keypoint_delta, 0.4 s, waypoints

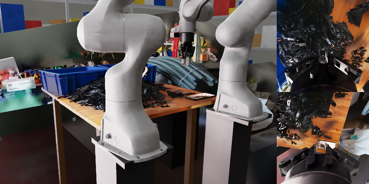R 258 144 1346, 0 100 -1, 72 1 70, 30. L -2 233 1318, -15 97 16, 71 22 -67, 18. Camera 337, 0 23 97, 100 0 0

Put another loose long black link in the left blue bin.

R500500500503500503497500497 L381433578483496514510503490
